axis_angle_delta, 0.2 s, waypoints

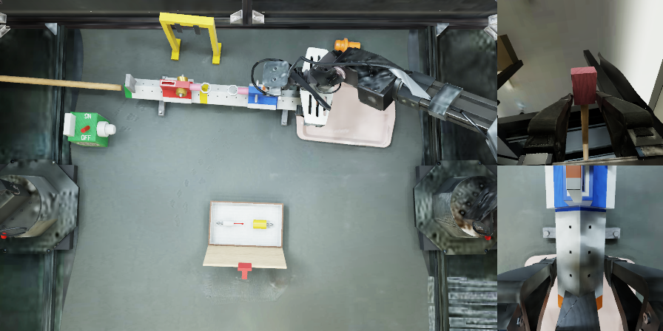R 228 -116 57, -1 24 -97, 100 -7 -2, 42. L 290 730 67, 6 -2 -100, 100 -7 6, 30. Camera -1 4 897, 10 -1 -99, 0 -100 1

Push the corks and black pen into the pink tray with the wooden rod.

right position: 0.0 0.0 0.0; gripper: 0.0
left position: 0.0 -0.9 0.2; rotation: 0.15 -0.30 -0.94 0.3; gripper: 0.0
